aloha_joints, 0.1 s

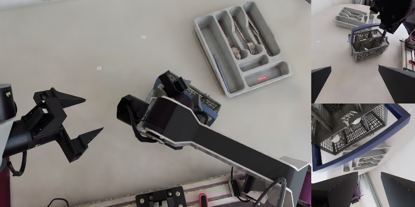R joints 52 103 96 -90 49 -50, 299 -139 262, 55 -55 -63, 83 39 39, 41. L joints -12 76 78 -62 36 44, 273 125 293, 28 -65 -70, -92 -40 1, 87. Camera 151 -11 761, 25 -5 -97, -19 -98 0
[-0.211, 1.330, 1.360, -1.089, 0.626, 0.765, 1.00, 0.913, 1.790, 1.669, -1.568, 0.863, -0.870, 0.47]

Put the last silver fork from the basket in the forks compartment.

[-0.211, 1.330, 1.360, -1.089, 0.626, 0.765, 1.00, 1.000, 1.825, 1.622, -1.590, 0.915, -0.913, 0.47]
